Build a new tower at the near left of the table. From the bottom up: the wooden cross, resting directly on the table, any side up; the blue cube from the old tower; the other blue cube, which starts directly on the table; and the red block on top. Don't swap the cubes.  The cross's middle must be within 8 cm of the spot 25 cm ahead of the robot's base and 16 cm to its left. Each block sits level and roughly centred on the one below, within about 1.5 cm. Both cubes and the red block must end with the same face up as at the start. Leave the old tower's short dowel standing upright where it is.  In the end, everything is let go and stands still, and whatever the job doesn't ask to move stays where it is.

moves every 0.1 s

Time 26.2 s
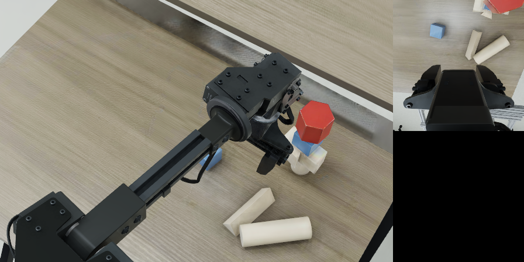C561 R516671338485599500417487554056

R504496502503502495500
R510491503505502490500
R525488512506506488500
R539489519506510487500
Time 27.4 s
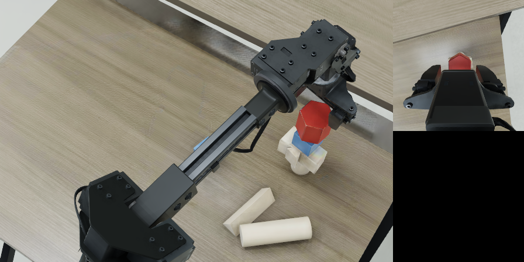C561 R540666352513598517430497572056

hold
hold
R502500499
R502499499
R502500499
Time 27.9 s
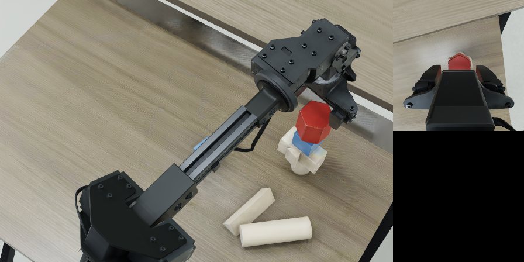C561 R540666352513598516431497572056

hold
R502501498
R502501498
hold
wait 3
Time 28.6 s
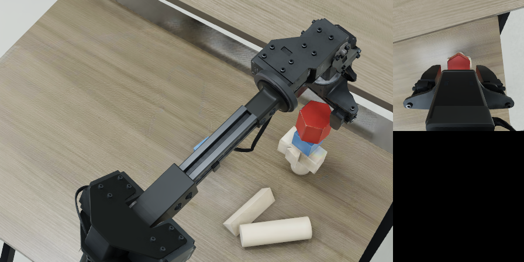C561 R540666352514598516431498572056

hold
hold
R500505500501500499500
R499511500
R500518499
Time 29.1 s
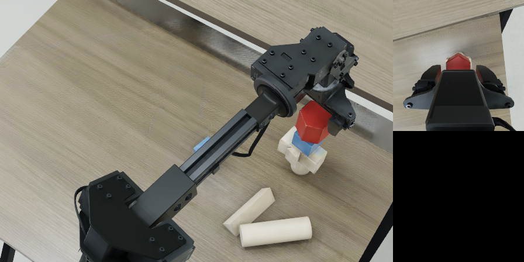C561 R540669352513598515431498572056

R500524500
R501517498
R501509498
R501502500
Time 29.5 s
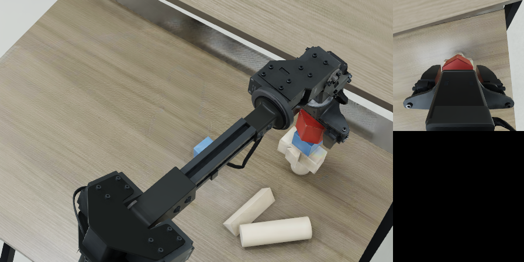C561 R540677352513598515431498572056

R500500501
R501498501
hold
R501497501
R501498501
R501498501
hold
R501498501
R501498500
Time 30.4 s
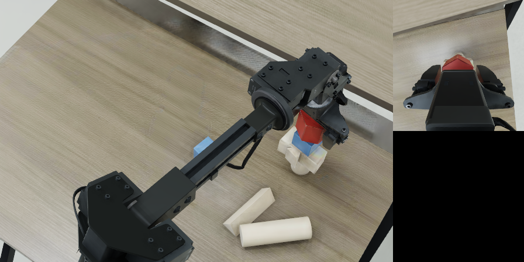C561 R540678352513598515431498572056

R501498501
R500498500
R500498500
R500498501
R501498501
R500498501501500499472
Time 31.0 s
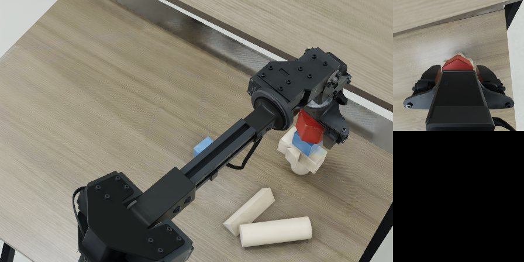C561 R540678352513598515431498572051

R500498500500500499472
R500498500500500499484
R500498500500500500489
R500498501501500500489
R500498500501500500489
R499492499
R499486499
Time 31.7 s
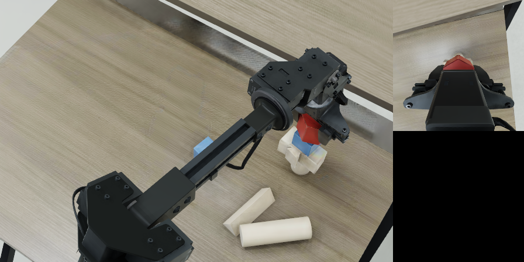C561 R540677351513598515431499572040

R483485505500496500490
R469485512500492499490
R454487515501490499490
R440492521501487500490
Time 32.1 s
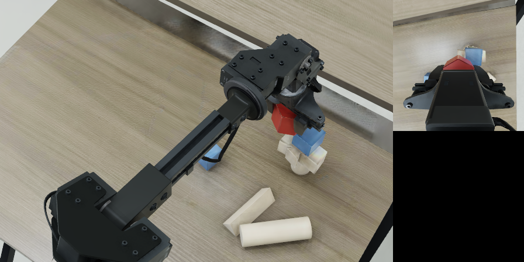C561 R528674354511598515425499566040

R437496522502486499490
R438499521502486498490
R440509519501487499490
R441515520502487499490
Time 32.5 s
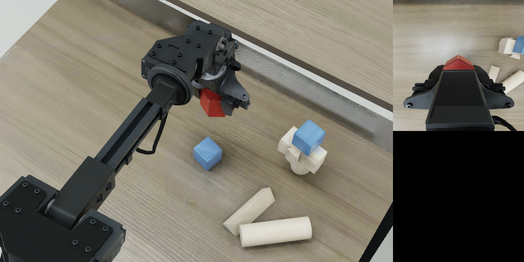C561 R505677361510598518415499552040

R448531516501488500490
R454543514500489500490
R468546509499493500490
R479547505499495500490
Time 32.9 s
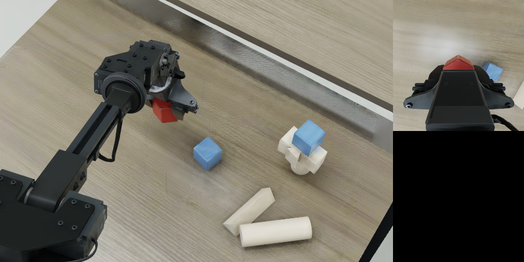C561 R491689366509597521409499542040

R489541501
R496534499
R496525500499500501490
R494519498
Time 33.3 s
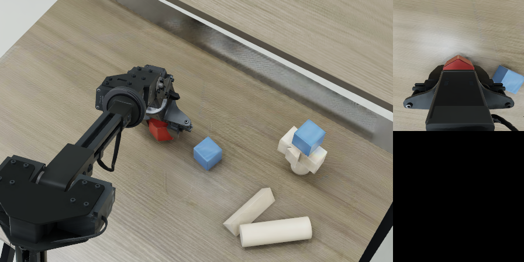C561 R488704366508598520409499541040

R497508500
R501499501
hold
hold
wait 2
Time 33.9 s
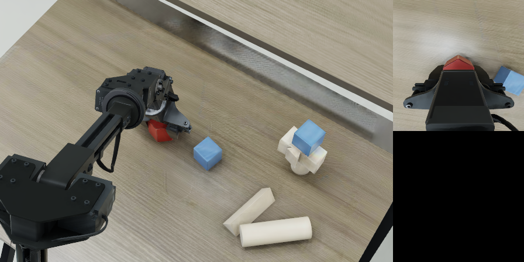C561 R488704366508598520409499541040

R500501500500500500517
R500501500500500500517
R500490501499500500513
R501479501
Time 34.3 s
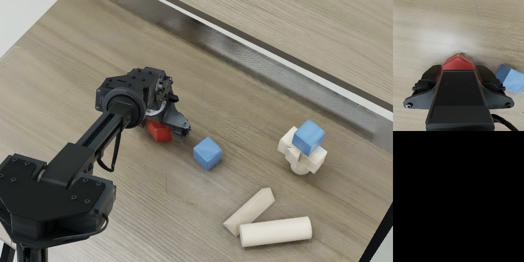C561 R488704366507598517409499541055

R506462500499501501500
R510449498498503502500
R525445495500505502500
R538449490500507501500
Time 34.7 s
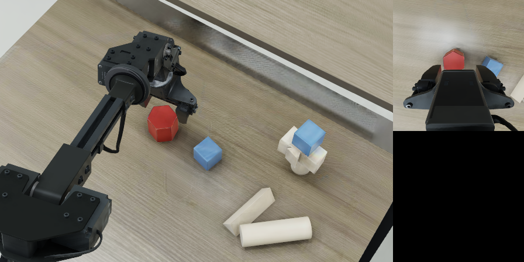C561 R492687365505599512410499543056

R553465485499511501500
R559477483498512502500
R563488480497513502500
R565496479497514502500
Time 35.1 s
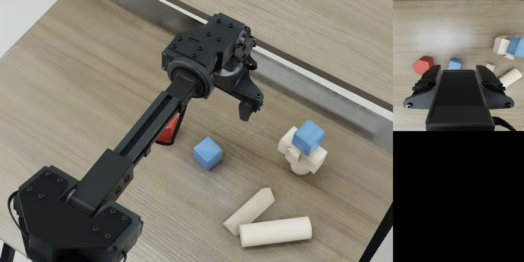C561 R515676359505599509417499556056

R560501479497513502500
R554503481498511502500
R543505484499509502500
R535507487500507501500
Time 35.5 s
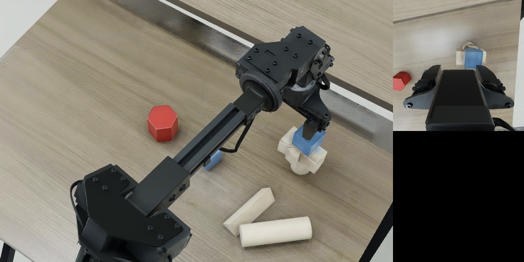C561 R534677353505600507426499567056

R524508490499505501500
R516508491499503502500
R506505496
R499500500
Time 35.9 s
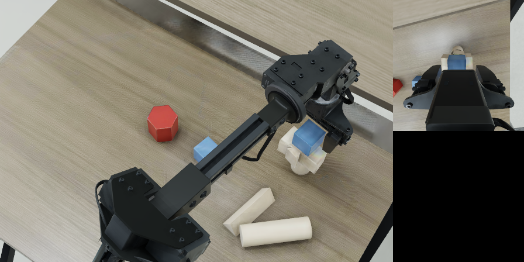C561 R540679351504600505429499570056

R498498501
R498497501
R499498501
R499497500
R499497500
R499499501
hold
R499498500
R499498500
R499498500
R499498500
R499498500
R499498500
R500502500501500499500
R501506501
R501511501502500498500
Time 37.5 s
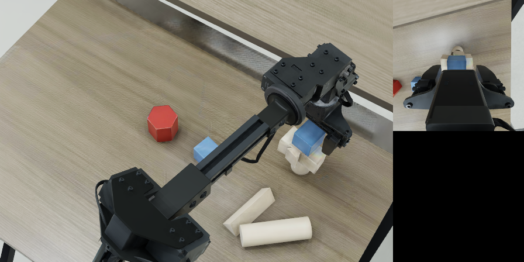C561 R540682351504600506429499570056

R501515501
R499517499500499501500
R499517500
R500508501
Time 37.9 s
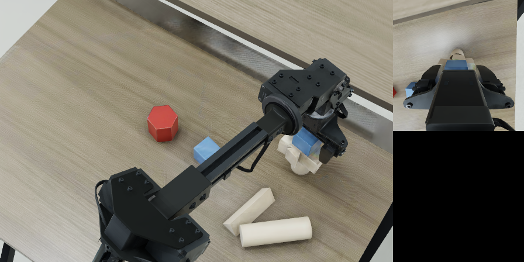C561 R540687351505600506429499570056

R499498501
R500495501
R500497501
R500498501
R500498501
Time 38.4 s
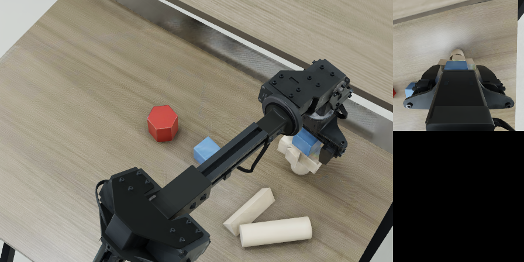C561 R540688351505600506429499570056

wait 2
R499498500
hold
R500499500500500500463
R500498500500500500463
R499499500500500500476
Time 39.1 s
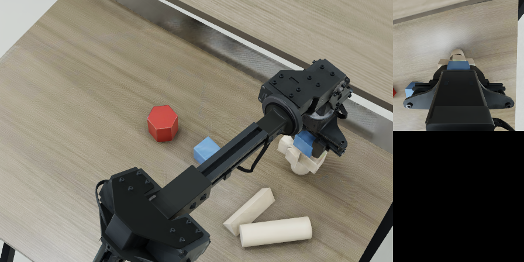C561 R540688351505600506429499570029

R499499500500500500490
R500499500500500500490
R501498500501500500490
R500490499
R499482499
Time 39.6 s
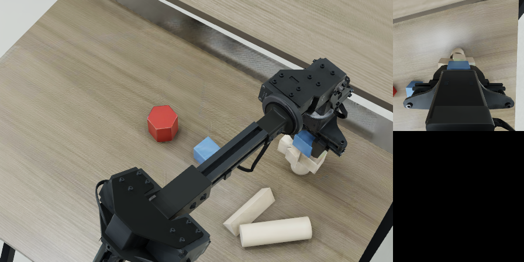C561 R539687351504600506429499570030

R482481501501496499490
R464486503501492499490
R450487501502488498490
R438489502503485498490
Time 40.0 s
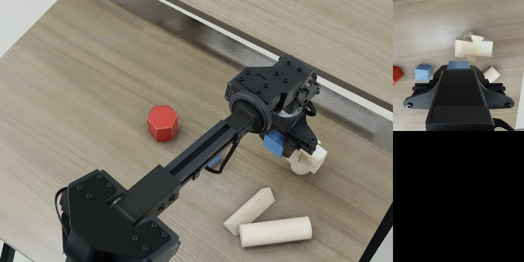C561 R526684349502600505423499563030

R435494500502486498490
R436499500503487498490
R438511500503488499490
R442520499502488499490
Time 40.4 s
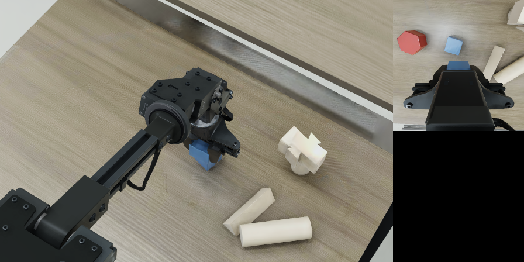C561 R504687348502600507413499550030

R455531499501491500490
R468539500501493500490
R483537500500497500490
R491533499
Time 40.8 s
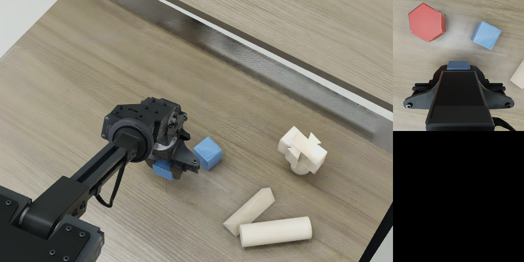C561 R491700347502600509409499541030

R495525500
R494519499499500501490
R498508500
R501500501501501500490
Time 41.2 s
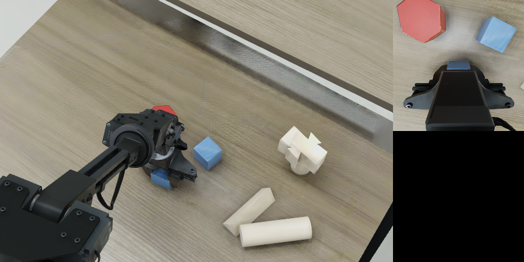C561 R490707347502600508409499541030

R501499501
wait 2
R501499502
R500499501501500500527
R500499501501500500527
R500491501500500500519
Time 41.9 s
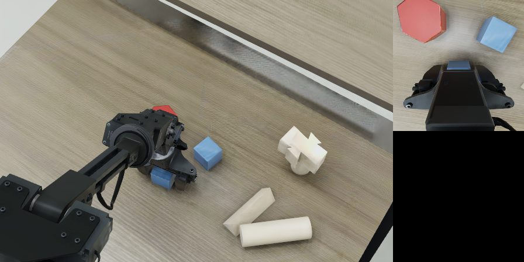C561 R490707347501600507409498541054

R500482500499501500500
R506467499498497500500
R515453501500494500500
R530455503501484499500
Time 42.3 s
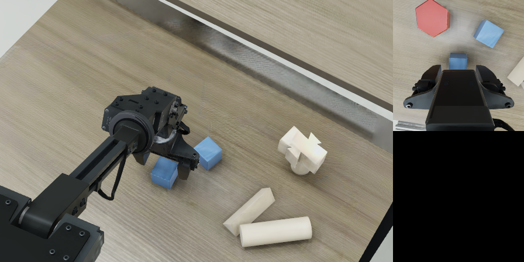C561 R491695347500600503405499531056

R543463502500477498500
R551476502499475499500
R555484501498472499500
R556496500497472500500
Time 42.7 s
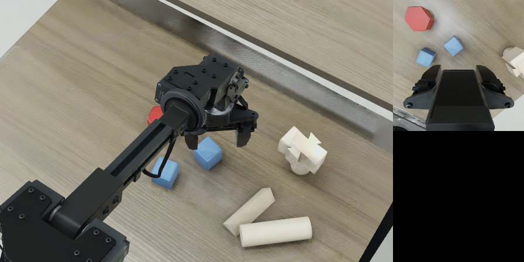C561 R510684349501600504401501487056

R556500500497472501500
R551504499497475501500
R547506499498477501500
R539507499498481501500
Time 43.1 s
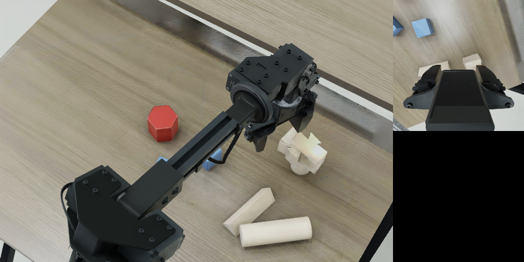C561 R529683350500600502414501449056

R531508498499486500500
R522509497499491500500
R515509495499496501500
R506506497
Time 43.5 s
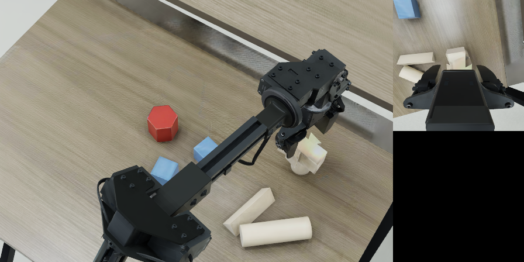C561 R536686349500600501421501439056

R500501500
hold
hold
hold
hold
